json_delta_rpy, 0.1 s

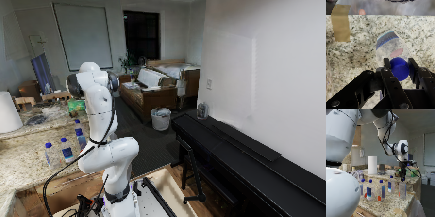R 627 5 173, 1 0 -100, -100 0 -1, 31. Camera -576 45 757, 80 -43 -41, -47 -88 0

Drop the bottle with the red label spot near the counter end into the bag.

{"arm": {"position": {"x": 0.5, "y": -0.1, "z": 15.0}, "grip": 0.00}}
